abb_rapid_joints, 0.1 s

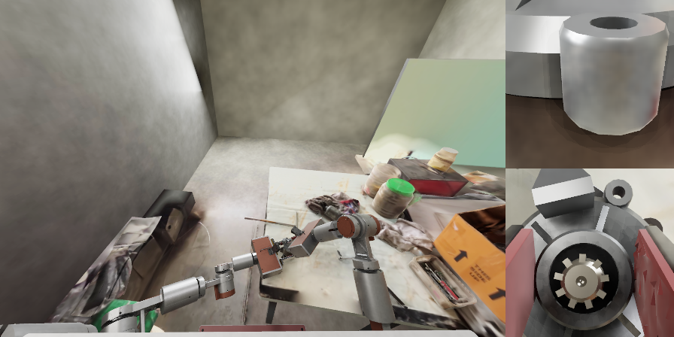R joints 113 -91 -93 -101 20 101 -35, 448 -170 110, 34 36 -87, 72 -69 0, 29. L joints -102 -99 154 -51 25 -24 -28, 448 -168 55, 29 -95 -8, -96 -29 0, 61. Torso joints 84. Base. Camera 58 -2 801, 80 0 -61, -1 -100 0
T_ROB_R: MoveAbsJ [113.2,-91.4,-93.3,-101.0,20.2,101.2,-34.8], vmax, fine, tool0;
T_ROB_R: g_MoveTo 29.4;
T_ROB_L: MoveAbsJ [-101.7,-99.0,153.5,-50.7,24.9,-24.4,-28.4], vmax, fine, tool0;
T_ROB_L: g_MoveTo 60.7;
Set_torso [84.0];
Set_base [0.0,0.0,0.0];

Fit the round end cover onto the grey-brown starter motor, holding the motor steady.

T_ROB_R: g_MoveTo 0.0;
T_ROB_L: g_MoveTo 26.0;
